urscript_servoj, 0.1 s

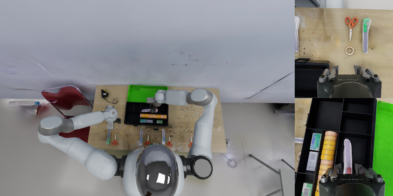R joints -155 -79 72 81 68 -23 -25, 436 4 81, -5 26 -97, 100 8 -3, 37. L joints -29 -25 107 -118 38 -23 50, 308 279 121, 0 0 -100, 0 100 0, 43. Camera 34 32 1465, 35 0 -94, 1 -100 0
servoj([-2.7110, -1.3852, 1.2566, 1.4094, 1.1933, -0.3974, -0.4314]) # right
rq_move(163) # right
servoj([-0.5082, -0.4376, 1.8690, -2.0566, 0.6637, -0.3954, 0.8784]) # left
rq_move(148) # left

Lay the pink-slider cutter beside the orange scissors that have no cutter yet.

servoj([-2.7058, -1.3777, 1.2563, 1.4466, 1.1837, -0.4070, -0.3780]) # right
rq_move(255) # right
rq_move(144) # left
